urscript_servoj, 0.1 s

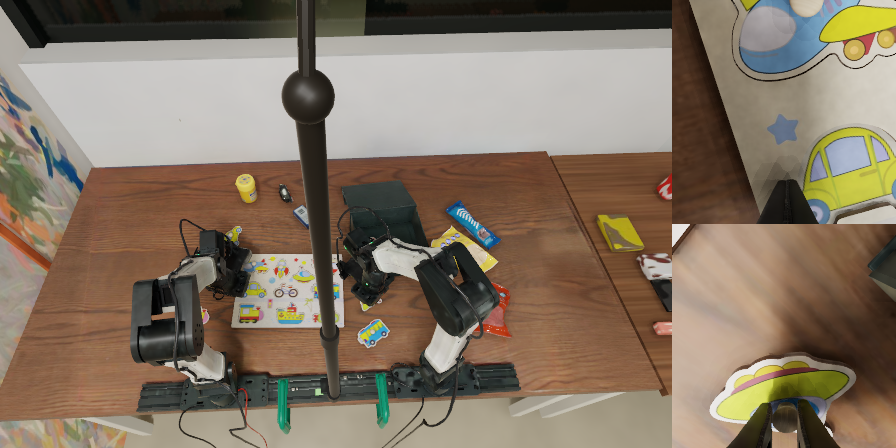R joints 31 96 49 -44 0 -14, 224 -115 21, 0 0 -100, 71 -71 0, 11. L joints 5 87 38 -27 11 21, 273 241 20, 26 -16 -95, -32 -95 8, 0. Camera -199 1 997, 56 -3 -82, -5 -100 0
servoj([0.5386, 1.6684, 0.8639, -0.7611, -0.0052, -0.2518]) # right
rq_move(223) # right
servoj([0.0875, 1.5234, 0.6654, -0.4647, 0.1855, 0.3670]) # left
rq_move(255) # left

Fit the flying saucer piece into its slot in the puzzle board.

servoj([0.5493, 1.6118, 0.9566, -0.8783, -0.0032, -0.2894]) # right
rq_move(255) # right
servoj([0.0865, 1.5341, 0.6519, -0.4762, 0.1802, 0.3672]) # left
